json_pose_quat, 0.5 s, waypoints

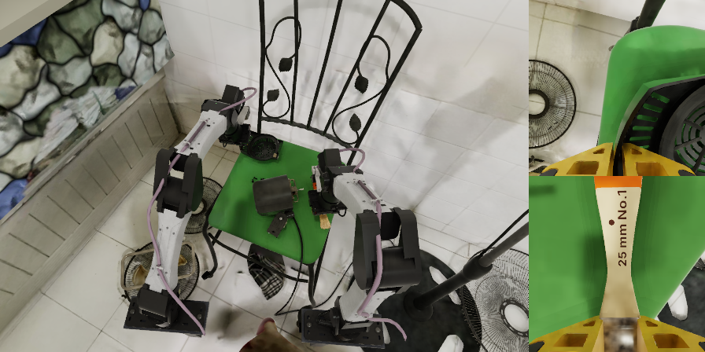R 319 -180 56, 14 2 -99, 19 -98 1, 15. L 548 90 69, 34 -18 -92, -15 -98 14, 4. Camera -99 -21 919, 52 2 -86, 7 -100 1
{"right": {"position": [0.319, -0.180, 0.056], "rotation": [0.001, -0.993, -0.094, -0.072], "gripper": 0.015}, "left": {"position": [0.548, 0.090, 0.069], "rotation": [0.082, 0.979, -0.060, 0.179], "gripper": 0.004}}

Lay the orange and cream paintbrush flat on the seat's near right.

{"right": {"position": [0.293, -0.175, 0.034], "rotation": [-0.014, -0.997, 0.033, -0.068], "gripper": 0.011}, "left": {"position": [0.548, 0.091, 0.069], "rotation": [0.082, 0.979, -0.056, 0.179], "gripper": 0.000}}
